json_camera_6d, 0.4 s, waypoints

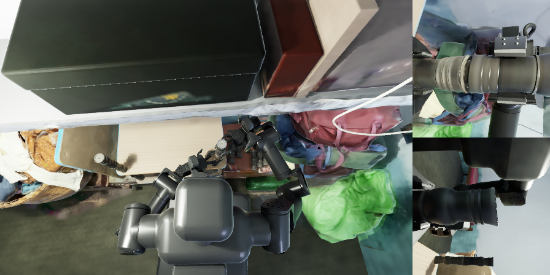R 63 60 964, -80 57 -19, -60 -76 27, 37. L 67 96 1070, 89 -36 26, 44 85 -31, 37. Camera 1113, -1 -33 -94
{"right": {"position": [0.063, 0.060, 0.964], "rotation": [-0.005, -0.328, -0.945, -0.597, -0.756, 0.266], "gripper": 0.037}, "left": {"position": [0.067, 0.096, 1.070], "rotation": [0.107, -0.389, -0.915, 0.435, 0.846, -0.309], "gripper": 0.037}}

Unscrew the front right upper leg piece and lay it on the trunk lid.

{"right": {"position": [0.062, 0.049, 0.941], "rotation": [-0.016, -0.334, -0.943, -0.663, -0.702, 0.260], "gripper": 0.000}, "left": {"position": [0.066, 0.093, 1.071], "rotation": [0.107, -0.390, -0.915, 0.442, 0.843, -0.308], "gripper": 0.000}}
